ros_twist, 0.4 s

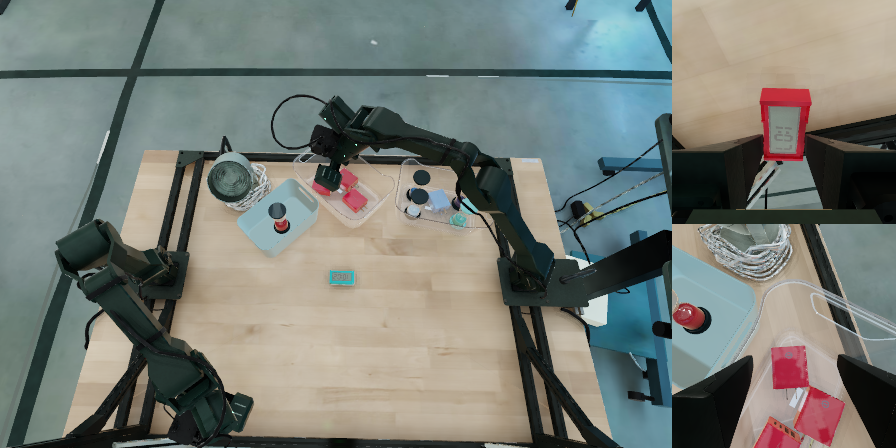R 272 59 129, 13 52 -85, 97 -25 0, 63. L -308 284 62, -33 11 -94, -29 -96 -1, 33. Camera -264 23 935, 41 0 -91, 2 -100 1

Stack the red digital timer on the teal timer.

right_twist: {linear: {x: 0.000, y: 0.000, z: 0.000}, angular: {x: 0.00, y: 0.00, z: 0.00}}
right_gripper: {position: 0.064}
left_twist: {linear: {x: 0.034, y: -0.096, z: 0.001}, angular: {x: 0.00, y: -0.02, z: 0.45}}
left_gripper: {position: 0.000}
